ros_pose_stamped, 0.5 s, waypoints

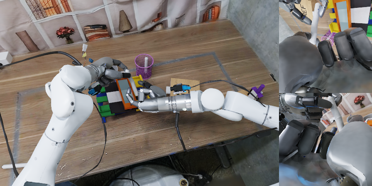R 509 -24 213, 94 34 8, 32 -93 16, 34, tips -36 -147 228, -31 -188 228, -10 -145 131, 11 -149 125, 27 -153 115. L 537 -9 257, -14 -77 -62, 88 18 -43, 13, tips -24 154 231, -25 175 231, -4 146 139, 19 148 135, 33 153 123. Camera 48 86 875, 53 -15 -83, -27 -96 0
right_pose: {position: {x: 0.5089, y: -0.0238, z: 0.2134}, orientation: {x: -0.656, y: -0.170, z: -0.732, w: 0.068}}
right_gripper: {position: 0.0342}
right_thumb: {thumb_x: -0.0360, thumb_y: -0.1472, thumb_z: 0.2282}
right_index: {index_x: -0.0312, index_y: -0.1876, index_z: 0.2283}
right_middle: {middle_x: -0.0097, middle_y: -0.1447, middle_z: 0.1312}
right_ring: {ring_x: 0.0107, ring_y: -0.1489, ring_z: 0.1252}
right_little: {little_x: 0.0273, little_y: -0.1526, little_z: 0.1147}
left_pose: {position: {x: 0.5368, y: -0.0094, z: 0.2571}, orientation: {x: 0.498, y: 0.749, z: -0.402, w: 0.172}}
left_gripper: {position: 0.0130}
left_thumb: {thumb_x: -0.0243, thumb_y: 0.1536, thumb_z: 0.2311}
left_index: {index_x: -0.0253, index_y: 0.1748, index_z: 0.2314}
left_middle: {middle_x: -0.0038, middle_y: 0.1459, middle_z: 0.1393}
left_ring: {ring_x: 0.0186, ring_y: 0.1479, ring_z: 0.1351}
left_little: {little_x: 0.0327, little_y: 0.1527, little_z: 0.1228}

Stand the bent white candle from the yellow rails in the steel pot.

right_pose: {position: {x: 0.4691, y: -0.0631, z: 0.2126}, orientation: {x: -0.685, y: -0.133, z: -0.713, w: 0.067}}
right_gripper: {position: 0.0363}
right_thumb: {thumb_x: -0.0360, thumb_y: -0.1473, thumb_z: 0.2282}
right_little: {little_x: 0.0272, little_y: -0.1528, little_z: 0.1146}
left_pose: {position: {x: 0.5369, y: -0.0096, z: 0.2570}, orientation: {x: 0.497, y: 0.749, z: -0.403, w: 0.172}}
left_gripper: {position: 0.0000}
left_thumb: {thumb_x: -0.0244, thumb_y: 0.1535, thumb_z: 0.2312}
left_index: {index_x: -0.0252, index_y: 0.1747, index_z: 0.2314}
left_ring: {ring_x: 0.0186, ring_y: 0.1478, ring_z: 0.1352}
